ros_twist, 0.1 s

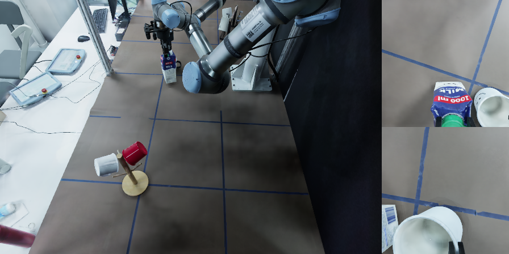R 563 -102 92, -1 11 -99, 15 -98 -11, 7. L 563 60 220, 0 0 -100, 32 -95 0, 34. Camera 355 1146 991, 3 -58 -81, -100 -5 0

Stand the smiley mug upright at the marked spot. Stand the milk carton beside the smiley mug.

right_twist: {linear: {x: 0.000, y: 0.000, z: 0.000}, angular: {x: 0.00, y: 0.00, z: 0.00}}
right_gripper: {position: 0.000}
left_twist: {linear: {x: 0.003, y: -0.004, z: -0.002}, angular: {x: 0.00, y: 0.00, z: 0.00}}
left_gripper: {position: 0.034}
